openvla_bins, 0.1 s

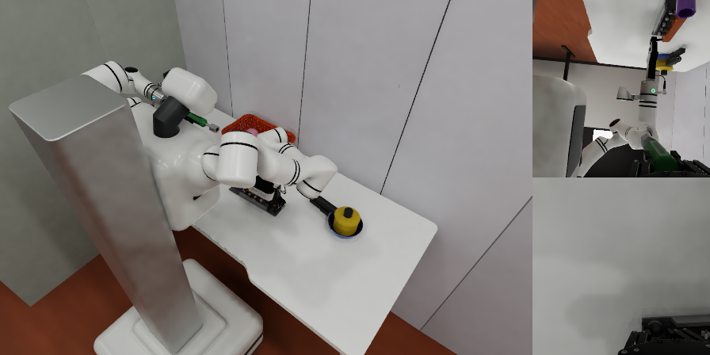R 27 115 1273, 0 70 72, -80 -43 42, 20. L -247 -202 1182, 79 51 -34, 59 -50 63, 28. Camera 1027, 0 -70 -72

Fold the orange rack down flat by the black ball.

128 130 129 128 128 128 0 128 128 128 128 128 128 2
